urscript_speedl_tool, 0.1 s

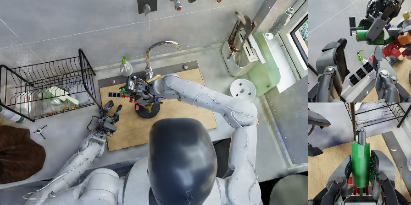R -153 1000 400, -90 43 8, 9 -1 100, 25. L -198 999 330, 49 -32 81, 78 57 -25, 36. Camera 1243, -1 95 32, 100 1 0

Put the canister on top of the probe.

speedl(in_tool([-0.013, -0.004, -0.002, -0.02, -0.07, 0.04]), a=5) # right
rq_move(255) # right
speedl(in_tool([0.000, 0.000, 0.000, 0.00, 0.00, 0.00]), a=5) # left
rq_move(178) # left
